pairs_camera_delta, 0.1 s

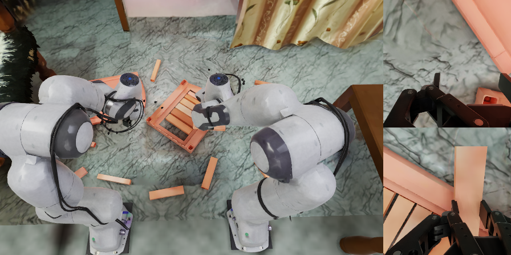R 87 -14 1139, -3 46 89, -7 89 -46, 32. L -289 -46 1171, -19 39 90, 40 -81 43, 80. Camera 1114, 2 -46 -89

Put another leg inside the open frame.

R: position x=-26 y=-4 z=+3 rotation rx=-0.1 ry=+2.5 rz=+3.8 grip=-32 | L: position x=-42 y=+14 z=-19 rotation rx=+0.9 ry=-2.2 rz=-1.0 grip=+1
